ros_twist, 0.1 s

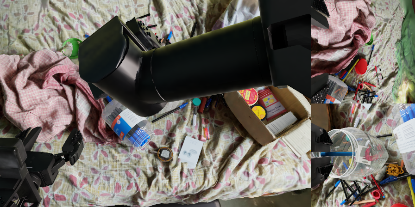R 480 -77 192, 17 -39 -90, 93 36 2, 9. L 375 225 171, 81 -12 -57, -16 -99 -1, 82. Camera 212 -8 753, 32 -4 -95, -11 -99 0

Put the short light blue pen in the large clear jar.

right_twist: {linear: {x: 0.000, y: 0.005, z: -0.022}, angular: {x: -0.01, y: 0.03, z: 0.11}}
right_gripper: {position: 0.000}
left_twist: {linear: {x: 0.000, y: 0.000, z: 0.000}, angular: {x: 0.00, y: 0.00, z: 0.00}}
left_gripper: {position: 0.082}
